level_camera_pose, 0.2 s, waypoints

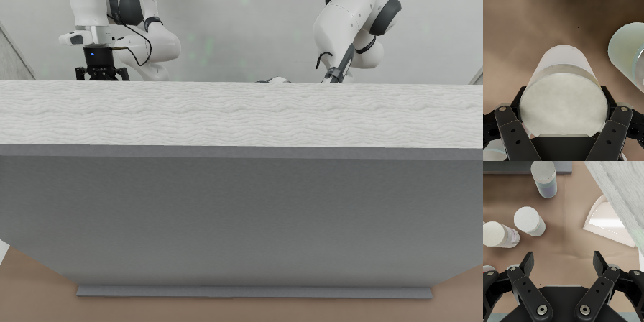R -411 605 684, -1 88 -47, -100 -1 0, 87. L 51 774 531, 1 100 0, -71 1 -70, 77. Camera 879, 1 80 60, 100 -1 0
R397651421499588453400499500087 L513694383501600500429501430077

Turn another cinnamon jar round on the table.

R397651421499588453400499500088 L513694383501600501429501430036
